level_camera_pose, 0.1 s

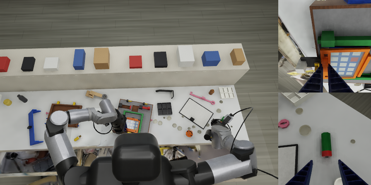R 574 1286 362, 48 71 52, 74 0 -68, 49. L -79 1247 314, 24 97 -9, 19 5 98, 11. Camera 1341, 1 91 42, 100 -1 0
R644821340548571552574500432049 L480812329524597491519505598011

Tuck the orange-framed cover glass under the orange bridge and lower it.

L480812328524597493519502598000
